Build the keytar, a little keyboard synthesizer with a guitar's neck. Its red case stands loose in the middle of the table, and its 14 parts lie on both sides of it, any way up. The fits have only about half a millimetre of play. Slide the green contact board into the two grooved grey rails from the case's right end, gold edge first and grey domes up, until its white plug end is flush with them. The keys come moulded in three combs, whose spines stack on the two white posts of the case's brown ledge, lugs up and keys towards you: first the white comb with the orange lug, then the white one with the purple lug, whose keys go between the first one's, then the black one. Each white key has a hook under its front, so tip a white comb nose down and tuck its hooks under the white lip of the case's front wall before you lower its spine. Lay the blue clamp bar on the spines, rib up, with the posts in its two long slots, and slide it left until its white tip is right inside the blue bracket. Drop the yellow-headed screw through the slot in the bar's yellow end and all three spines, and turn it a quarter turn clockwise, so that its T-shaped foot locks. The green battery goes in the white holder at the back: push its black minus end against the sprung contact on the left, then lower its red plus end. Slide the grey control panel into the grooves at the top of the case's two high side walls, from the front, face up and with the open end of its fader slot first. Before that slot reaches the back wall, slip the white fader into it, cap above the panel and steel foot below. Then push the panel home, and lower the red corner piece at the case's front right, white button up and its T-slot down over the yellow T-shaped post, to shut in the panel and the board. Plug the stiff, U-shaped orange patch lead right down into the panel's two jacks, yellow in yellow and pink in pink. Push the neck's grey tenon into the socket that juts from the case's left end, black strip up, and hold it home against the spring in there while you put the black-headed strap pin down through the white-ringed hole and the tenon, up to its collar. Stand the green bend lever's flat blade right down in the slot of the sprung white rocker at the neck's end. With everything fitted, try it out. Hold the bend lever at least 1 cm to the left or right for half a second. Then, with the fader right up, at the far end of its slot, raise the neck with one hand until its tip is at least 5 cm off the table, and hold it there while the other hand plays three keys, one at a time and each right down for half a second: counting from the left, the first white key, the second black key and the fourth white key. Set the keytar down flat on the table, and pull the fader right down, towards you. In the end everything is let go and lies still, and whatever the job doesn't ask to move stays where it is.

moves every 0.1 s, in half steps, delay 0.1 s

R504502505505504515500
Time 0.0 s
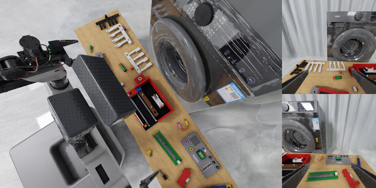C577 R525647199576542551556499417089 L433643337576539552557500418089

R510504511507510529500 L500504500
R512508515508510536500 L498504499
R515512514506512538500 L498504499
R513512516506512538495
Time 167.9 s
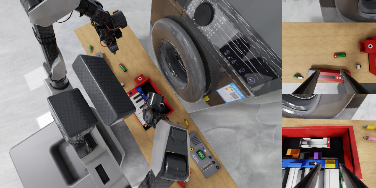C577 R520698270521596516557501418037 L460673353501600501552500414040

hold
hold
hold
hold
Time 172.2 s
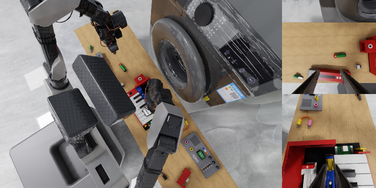C577 R520698270514597480415501447008 L460673353501600501552500414040

R501504496
R501502496
R501502496
R499502497
R499502497
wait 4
R499502497498500499513
R499502497498500499513
R500502500500498500508
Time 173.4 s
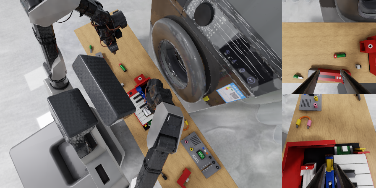C577 R519698270514597479415500447020 L460673353501600501552500414040

hold
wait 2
R501494503
R499488504
R499480509
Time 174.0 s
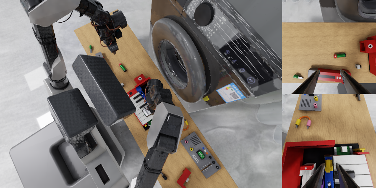C577 R519698270513597478415500447021 L460673353501600501552500414040

R497472512
R496470514
R496470514
R498478511
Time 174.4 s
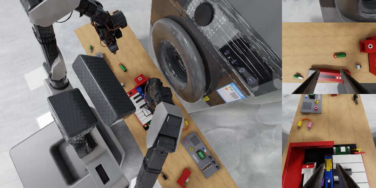C577 R519695270513596477415499447021 L460673353501600501552500414040

R500484512
R499488509
R499488509
R499490509
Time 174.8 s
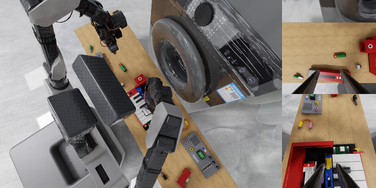C577 R519694270513596477415499447021 L460673353501600501552500414040

R500492507
R501496503
hold
hold
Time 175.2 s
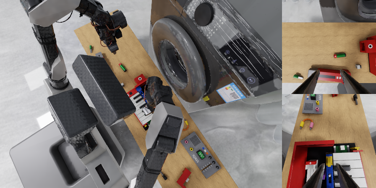C577 R519693271514597479415500447021 L460673353501600501552500414040

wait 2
R499490502499488504500
R498480503498474506500
R499484504499468509500
R499492504499464509500
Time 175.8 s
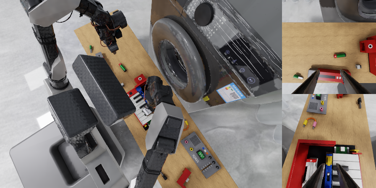C577 R519690271513597480425496434021 L460673353501600501552500414040

R502500501498464511500
R502500501498466511500
R503500499499466509500
R504500501499466509500
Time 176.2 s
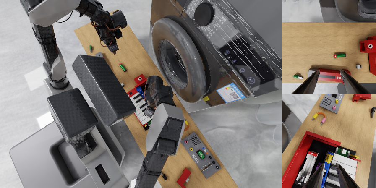C577 R518690272512597481446490416021 L460673353501600501552500414040

R503500499499464509500
R504502501499464509500
R503502499499466509500
R504502501499466509500
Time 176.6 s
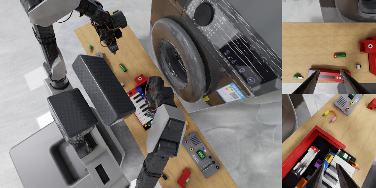C577 R518690272511598483472487405021 L460673353501600501552500414040

R504500501499466509500
R504500501500466507500
R503500499500466507500
R504500498500464507500
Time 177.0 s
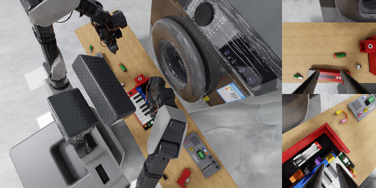C577 R519690272510598485496485401021 L460673353501600501552500414040

R506500499500464507500
R504500501500466507500
R503502499500466507500
R503502499500464507500
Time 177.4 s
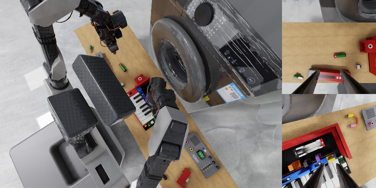C577 R519690272509599487524485404021 L460673353501600501552500414040

R504500498498464506500
R504500501498466506500
R504500501500466507500
R504502501501464506500
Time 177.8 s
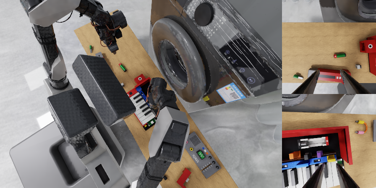C577 R519690271507599488553486416021 L460673353501600501552500414040

R506500499501464506500
R503500499501464506500
R503500499501466506500
R503500499501466506500
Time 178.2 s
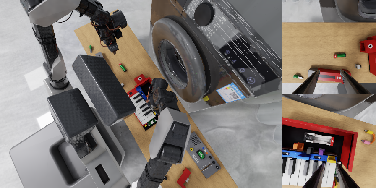C577 R519690271506599490574489434021 L460673353501600501552500414040

R503500499501464506500
R506500499501464506500
R504500498501464506500
R506500499501464506500
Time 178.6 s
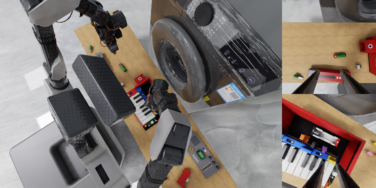C577 R519690271505600492588491454021 L460673353501600501552500414040

R504500501502466504500
R504500501502466504500
R503500499502464504500
R503500499502464504500
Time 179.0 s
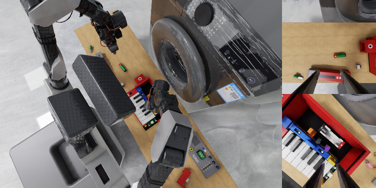C577 R519690271504600494598495480021 L460673353501600501552500414040

R504500498501464503500
R504498498501464503500
R504500501502464504500
R504500501502464504500
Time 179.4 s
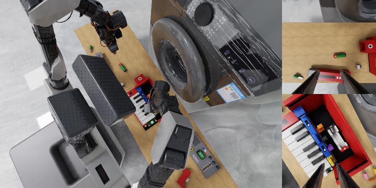C577 R519690271504600495600497508021 L460673353501600501552500414040

R506500499502466504500
R503500499503466502500
R503500499503464502500
R504498498502464501500
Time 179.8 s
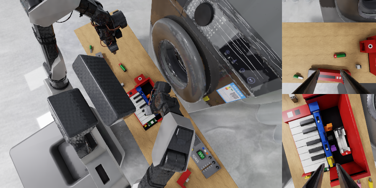C577 R520690271502600498594498534021 L460673353501600501552500414040

R504498498503464502500
R504500501503464502500
R504500501502480501500
hold
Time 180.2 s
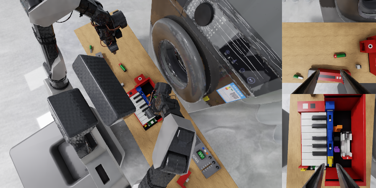C577 R520690271502600500582499557021 L460673353501600501552500414040

hold
hold
R505512496502502501500
R507520493
R506524487499504502500
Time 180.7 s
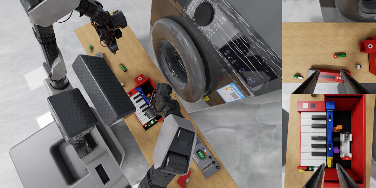C577 R520691271501600501582498558021 L460673353501600501552500414040

R503516492
R501514496
R501516498
R499520497
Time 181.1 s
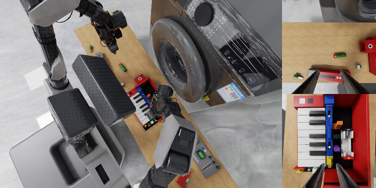C577 R521694270501600501583499556021 L460673353501600501552500414040

R499518497
R499516497
R501514498
R499510497
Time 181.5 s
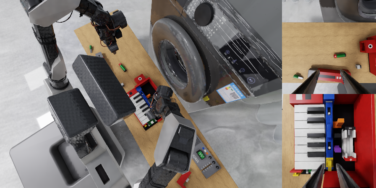C577 R521696270501600501583499556021 L460673353501600501552500414040

R499506497
hold
hold
hold
R498502499500500500480
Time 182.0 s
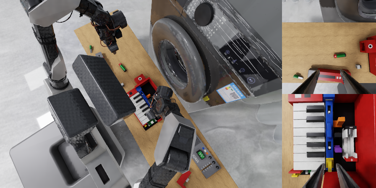C577 R521697269501600501583499556021 L460673353501600501552500414040

R498502499500500500480
R500502500500500500491
R500500500500500500495
hold
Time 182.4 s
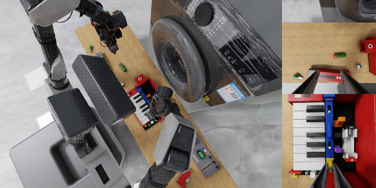C577 R521697269501600501583499556006 L460673353501600501552500414040

R500500500500500500496
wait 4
R499500502499506502496
R498500503501512503496
R498500503501524503496
R499500502500534500496
R500500500500538500496
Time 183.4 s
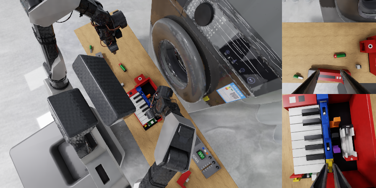C577 R521697270500600501591500541006 L460673353501600501552500414040

R500500500500536500495
R500500500500536500495
R500500500500538500495
R500500500500538500495
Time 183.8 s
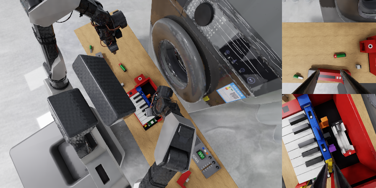C577 R520697270499600501598500518006 L460673353501600501552500414040

R502500501500538500495
R502500501500538500495
R502500501498538499495
R503500499498538499495
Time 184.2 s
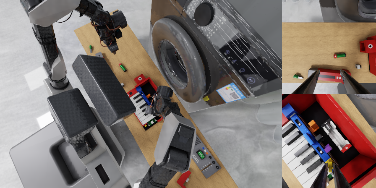C577 R520697270499600501599501486006 L460673353501600501552500414040

R504500501499538497495
R503500499499538497495
R504498501499538497495
R504498501501538498495
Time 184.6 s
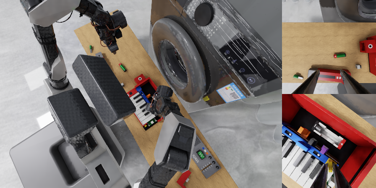C577 R520697270499600501591501459006 L460673353501600501552500414040

R503500499501536498495
R504500501501538498495
R506498499499538497495
R504498501499538497495
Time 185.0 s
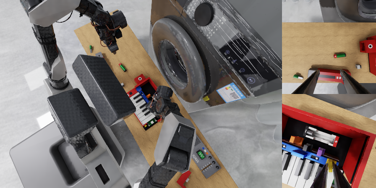C577 R520697270499600501579501439006 L460673353501600501552500414040

R504500501501538498495
R506500499500538500495
R506500502500540500495
R504500501498524499495
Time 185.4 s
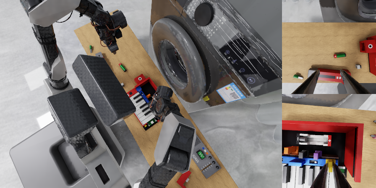C577 R520697270499600501556501417006 L460673353501600501552500414040

R504500501499506497495
R504500501
R504500501
R506500502
R506500502
R504500501
R504500501
R504500501
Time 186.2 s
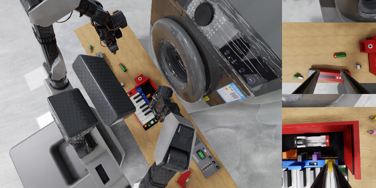C577 R520697270499600500554501416006 L460673353501600501552500414040

R504500501
R504500501
R504500501
hold
R504500501500500500514
R503500499500500500513
R500500500499500502509
R486498500
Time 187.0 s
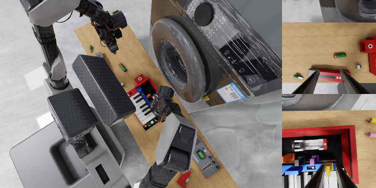C577 R522697270502600501553500415017 L460673353501600501552500414040

R488498500
R491498499
R493494500
R493490500
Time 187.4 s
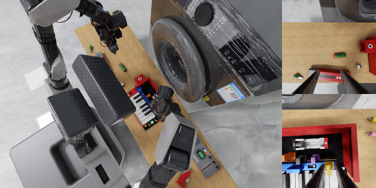C577 R521697270501600500553500415017 L460673353501600501552500414040

R496480502
R499474502
R501464503
R502460501
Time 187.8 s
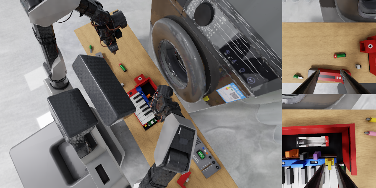C577 R520693269500600499554500416017 L460673353501600501552500414040

R502472504
R502486504
hold
hold
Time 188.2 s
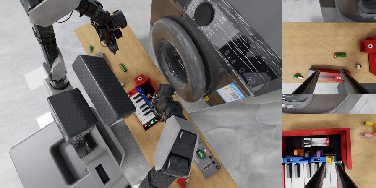C577 R520690270500600501554501416017 L460673353501600501552500414040

hold
R488498514500500500489
R480498527500498500489
R480500527500496500495
